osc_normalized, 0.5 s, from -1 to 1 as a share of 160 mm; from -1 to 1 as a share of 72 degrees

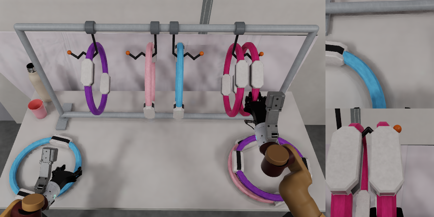R 591 -318 317, 99 -5 -9, -5 -100 1, 22. L 450 346 76, 78 -14 -61, -17 -99 0, 55. Camera 1 1 1008, 62 -1 -79, -2 -100 -1

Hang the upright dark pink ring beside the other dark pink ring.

[-0.003, -0.004, -0.008, 0.000, -0.004, -0.001, -0.03, 0.013, -0.005, -0.069, 0.000, 0.012, -0.014, -0.60]
